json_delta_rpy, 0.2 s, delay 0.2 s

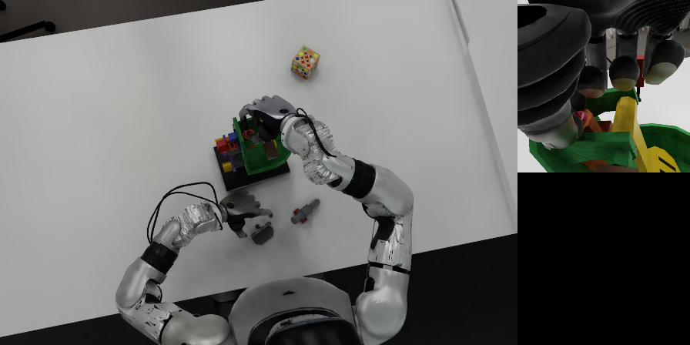R 375 18 232, -13 47 -87, -96 -29 -1, 11, tips -6 -85 129, -8 -110 130, 2 -77 89, 16 -82 84, 33 -86 75. L 209 36 50, -44 -22 -87, 46 -89 -1, 67, tips -11 58 137, -12 140 132, 3 80 84, 18 83 80, 32 84 73. Camera 136 38 864, 24 -4 -97, -17 -99 0

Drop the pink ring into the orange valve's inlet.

{"right": {"position": {"x": 0.8, "y": -0.2, "z": -0.9}, "rotation": {"roll": 0.1, "pitch": 0.0, "yaw": -0.2}, "grip": 0.23}, "left": {"grip": 0.80}}
